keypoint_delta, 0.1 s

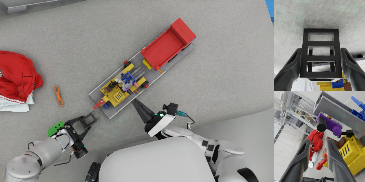R 11 904 46, -65 -1 76, 37 87 34, 19. L -176 1013 -22, 40 82 40, -55 -13 82, 41. Camera 1023, 1 100 9, 100 -1 0

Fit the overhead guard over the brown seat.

R500500500498496498502504501 L501502501498499504503500497
